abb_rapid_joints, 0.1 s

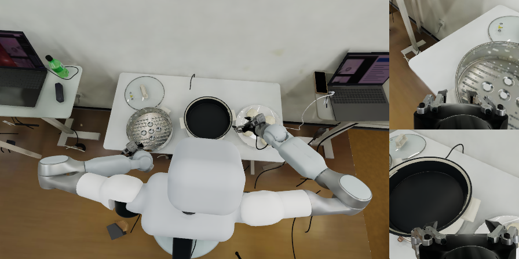R joints 38 9 -92 115 79 -27 -3, 471 -240 221, 51 40 -76, 62 -78 0, 90. L joints 19 -15 65 -131 -100 -36 -82, 311 377 116, 45 45 -77, 71 -70 0, 40. Camera -18 -8 1359, 35 2 -94, 8 -100 1
T_ROB_R: MoveAbsJ [38.1,9.0,-92.5,114.9,78.6,-27.4,-2.6], vmax, fine, tool0;
T_ROB_R: g_MoveTo 90.1;
T_ROB_L: MoveAbsJ [18.5,-15.0,64.8,-131.3,-99.8,-35.8,-82.2], vmax, fine, tool0;
T_ROB_L: g_MoveTo 39.8;

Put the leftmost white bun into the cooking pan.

T_ROB_R: MoveAbsJ [36.8,6.4,-94.2,111.8,74.4,-24.4,-7.1], vmax, fine, tool0;
T_ROB_R: g_MoveTo 90.4;
T_ROB_L: MoveAbsJ [18.9,-15.0,64.4,-131.3,-99.8,-35.6,-82.2], vmax, fine, tool0;
T_ROB_L: g_MoveTo 40.9;
